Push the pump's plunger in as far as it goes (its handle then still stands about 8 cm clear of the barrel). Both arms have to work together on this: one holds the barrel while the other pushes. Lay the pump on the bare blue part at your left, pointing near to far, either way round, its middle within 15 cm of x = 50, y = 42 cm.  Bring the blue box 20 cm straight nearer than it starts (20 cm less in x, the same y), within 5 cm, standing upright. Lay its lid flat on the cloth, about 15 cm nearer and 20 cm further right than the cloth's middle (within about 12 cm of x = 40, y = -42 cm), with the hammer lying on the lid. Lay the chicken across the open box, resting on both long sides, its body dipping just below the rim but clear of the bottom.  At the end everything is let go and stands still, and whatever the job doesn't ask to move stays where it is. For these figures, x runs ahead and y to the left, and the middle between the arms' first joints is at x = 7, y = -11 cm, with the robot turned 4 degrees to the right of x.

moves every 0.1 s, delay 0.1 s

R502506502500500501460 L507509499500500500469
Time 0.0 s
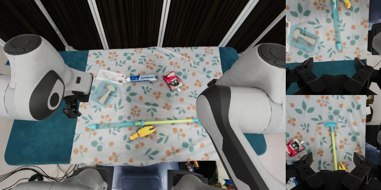C569 R564645294501600502496502400085e557561175 L440648298500600496495496400085e432561183

R505512504500499502460 L513517498500499500469
R508520507500498503460 L522529496501498500471
R511529509499498504460 L530540493500497500485
R512535510498497504460 L535547492500497500500
R509530508498498503460 L527538493
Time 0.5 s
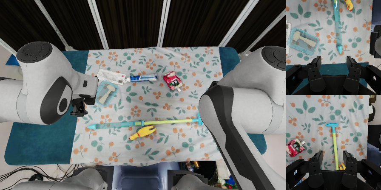C569 R566648296499600503496503400036e558561176 L444654298499600497496497400054e432560184

R509531510498497503471 L527537494
R509531511498497504486 L527538494499497499500
R511534512498497504500 L531542494500496499500
R509529509498498504500 L526536494499497499500
R508531509498498505500 L527538493499497499500
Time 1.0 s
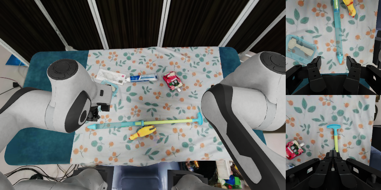C569 R570657299496600502499502400001e560558184 L453666296499600499498499400054e432559188

R508532510499497505500 L528539493499497499500
R509535512499497506499 L532543493499497499500
R507530509499497505499 L526536493499497499500
R507532509498498505499 L527538492498497499500
R507533511498497505499 L528540492499497499500
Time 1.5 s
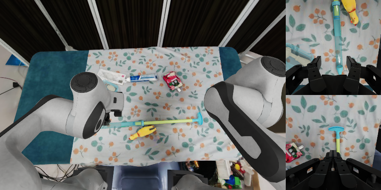C569 R574666302491600501501501400001e561555193 L462677295499600500500500400054e434556195

R508535512499497505499 L531543492499496499500
R506529511499498504499 L526537492499497500500
R506527511499498504499 L525536491498497500500
R504523511499498504499 L523533493498497499500
R503520511499498504499 L522531493499497499500
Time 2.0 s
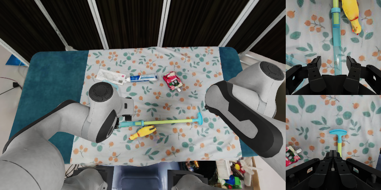C569 R577675304487599500503501400001e563553202 L470688293499600501502501400054e437554206

R503518510499498503499 L520528493499497499500
R503517510499498502499 L517525493
R502515509 L515521493
R501512508 L511516495
R501511507499499502499 L510514495
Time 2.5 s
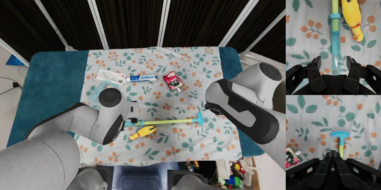C569 R579679305485599500505500400001e564553208 L475696292500600501504501400054e440553215

R501511507 L510513496
R501511507 L511513496
R501512507500499502499 L512514496
R501512507 L512514496
R500511506 L510512497
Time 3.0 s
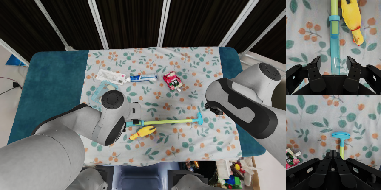C569 R579681306485599500505500400001e564553211 L477698292500600501504501400054e441553218

R500509505 L508510497
R499507505 L507508498
R499506505 L506506499
R499506505 L506506499
R500506505 L506506499
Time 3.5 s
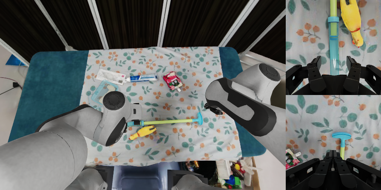C569 R579682306484599500505501400001e564553212 L478699291500600501505501400054e442553220

R500505503 L505505499
R500503502 L504504499
L502503500
hold
R500498499
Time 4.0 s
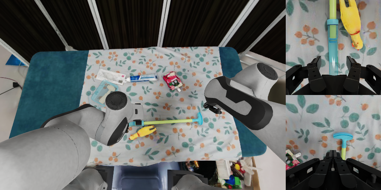C569 R579684308483599499506500400001e565553215 L479701291500600500505500400054e443554222

R500498499 L498498500
R499498499 L498498500
R499498499 L498498500
R499498499 L498498500
R499498499 L498498500
R499498499 L498498500
R499498499 L498498500
R499498499 L498498500
R499498499 L498498500
R499498499 L498498500
R499498499 L498498500
R499498499 L498498500
R499499499 L498498500
R499499498 L498499500
R499500498 L498499499
R499500498 L498500498
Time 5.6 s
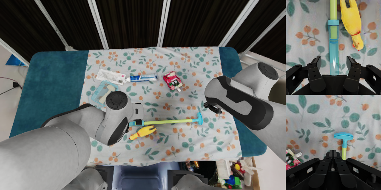C569 R579683308483599499506500400001e565553215 L480701291500600500505500400054e443554223

R499501497 L498501498
R499501497 L498501498
R499501498 L498501498
hold
hold
hold
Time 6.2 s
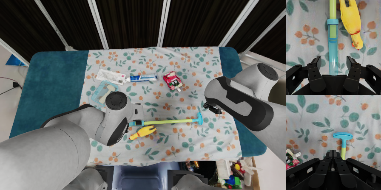C569 R579684307483599499506500400001e565553215 L479701291500600500505500400054e443554223

hold
L500511501
L500521501
L501522501
L503528501
L506530501
L508531501
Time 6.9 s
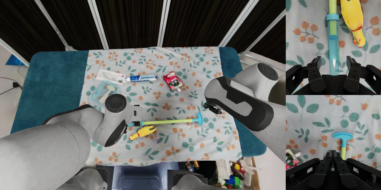C569 R579684307483599499506500400001e565553215 L477704291498600501504501400054e443554225

L509529501498498498500
L509526501498498498500
L510523502498498498500
L510520504498499498500
L510520505499499497500
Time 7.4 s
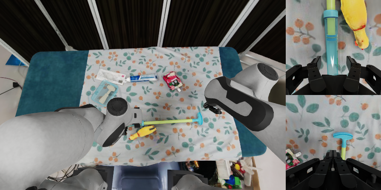C569 R579684307483599499506500400001e565553215 L477710290498600501504501400054e444555234

L510520506499499497500
L510518505498498497500
L510516504498498497500
L511513504498499498500
L511511505
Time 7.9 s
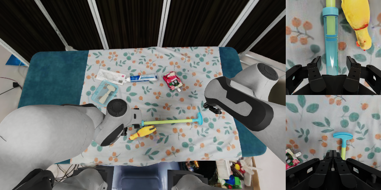C569 R579684307483599499506500400001e565553215 L476713290498600501505501400054e445556238

L511510505
L511510505498499498500
L510510503498499498500
L507510500
L504508498
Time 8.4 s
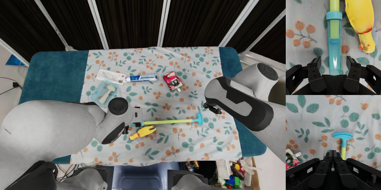C569 R579684307483599499506500400001e565553215 L478714292499600501505501400054e445557241

L501505497
L500501498
L499498499
L499496500
L499496500
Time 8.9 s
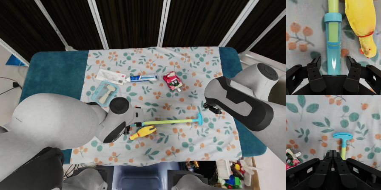C569 R579684307483599499506500400001e565553215 L480717291500600499505499400054e446558245

L499496500
L498496500
L498496500
L498496500
L498496500
L498497499
L498498498
L498499497
L498500496
L498500497
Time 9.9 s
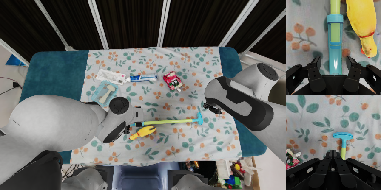C569 R579684307483599499506500400001e565553215 L480716292500600500505500400054e446558244

L499500498
L499500499
hold
hold
hold
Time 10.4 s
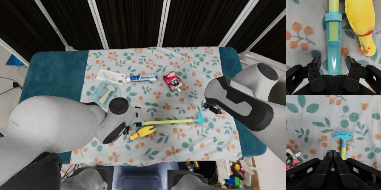C569 R579684307483599499506500400001e565553215 L479716291500600500506500400054e445558243

L501500500500500500460
L501500500500500500460
L501500500500500500460
L500500500500500500463
L500500500500500500475
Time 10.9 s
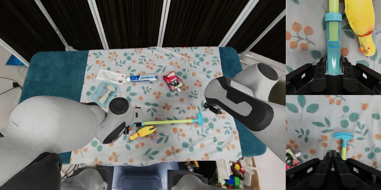C569 R579684307483599499506500400001e565553215 L479716291500600500506500400026e446558243

L500500500500500500475
L500500500500500500475
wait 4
L499489500
L499478500
L496464502
L492454505
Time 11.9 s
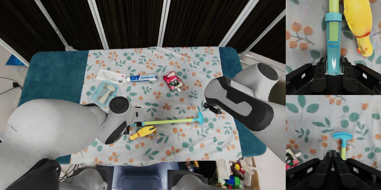C569 R579683308483599499506500400001e565553215 L480714290500600498508498400026e445557240

L480456512503502500490
L471462516503502500490
L473476514503502500490
L471487514
L473495514
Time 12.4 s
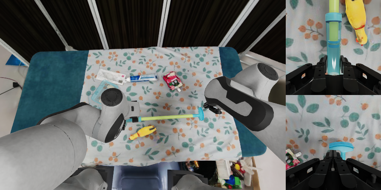C569 R579683308483599499506500400001e565553215 L475700294500600500507500400026e442553222

L475498514
L477499514
L484499511
L486498511
L488498510
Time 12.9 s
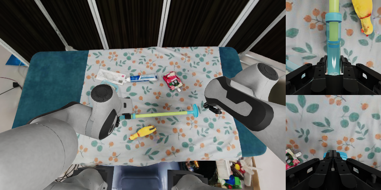C569 R579683308483599499506500400001e565553215 L468699297501600500508500400026e441553221

L487497511
L486497512
L486496513
L486496514
L488496513
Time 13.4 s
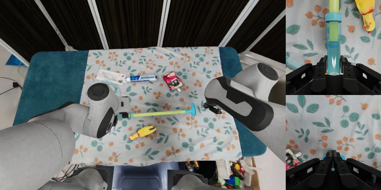C569 R579683308483599499506500400001e565553215 L465699298501600500508500400026e440553221

L490497511
L492497510
L493498509
L494498509
L494498509
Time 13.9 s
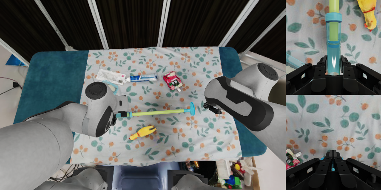C569 R579683308483599499506500400001e565553215 L464698299501600500508500400026e440553221

L494498508
L496499506
L498500503
hold
L501502499
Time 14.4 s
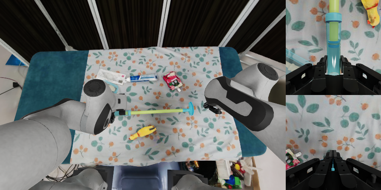C569 R579683308483599499506500400001e565553215 L462697301500600500506500400026e440553222

L502502499
L502502499
L502502499
L502502499
L502502499
L502502499
L502502499
L502502499
L502502499
L501502499
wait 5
R499512499
R498524498
R495538496
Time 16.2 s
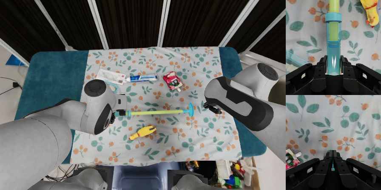C569 R579684308483599500505501400001e564553216 L462698300500600500505500400026e440553222

R492548494
R484543493499499501499
R477534494
R471520496
R467509497
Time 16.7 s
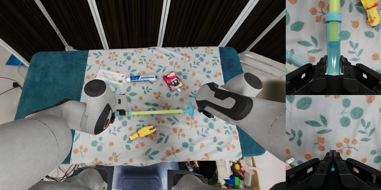C569 R575697306483599499503500400001e564554225 L462698301500600500505500400026e440553222

R461502497
R456500496
R452499495
R448498493
R447497492
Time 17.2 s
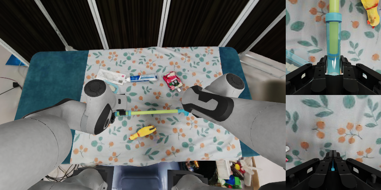C569 R562699307483599498505499400001e561555227 L462698301500600500506500400026e440553222

R447496492
R447495492
R448494492
R449494492
R449494492
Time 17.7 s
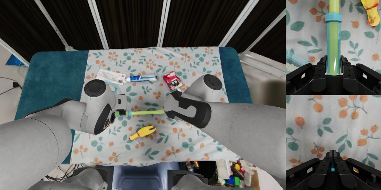C569 R543700306483599498505499400001e557555227 L462698301500600500506500400026e440553222

R450495492
R450495492
R464496494
R467497495
R471497496
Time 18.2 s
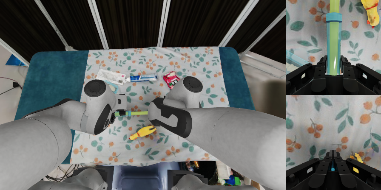C569 R527699304483599499505500400001e554555226 L462698300500600500506500400026e440553222

R471498497
R476498498
R478499498
R480500499
R481501499
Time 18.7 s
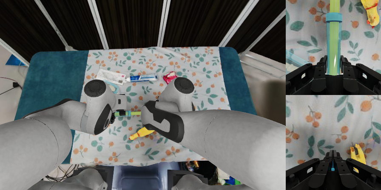C569 R519698303483599500505500400001e552555226 L462698300500600500506500400026e440553222

R484502499
R485502499
R485502499
R484502499
R483502499
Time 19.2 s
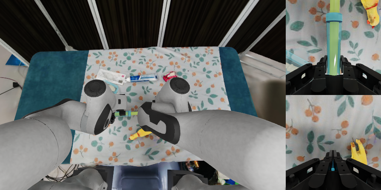C569 R516698303483599500505500400001e552555226 L462698300500600500506500400026e440553222

R485502499
R488502499
R490501499
R490501500
R490501500
R490501500
R490501500 L501499501
R490501500 L501499501
R490501500 L501499501
R498499500 L493499503500497500490
R505496501 L484499504500493500490
R510493500498500501533 L470499506500488500490
